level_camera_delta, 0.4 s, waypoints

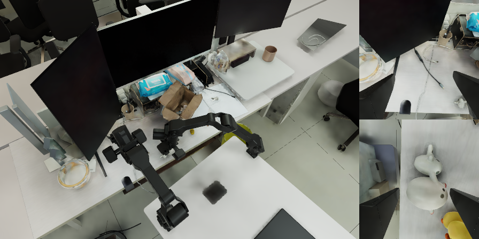R -53 1199 626, -11 99 0, -61 -7 79, 74. L -262 930 527, -45 66 60, 80 -2 61, 85. Camera 1230, 0 82 57, 100 0 0

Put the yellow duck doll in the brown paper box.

R507445524511479495501 L500500500
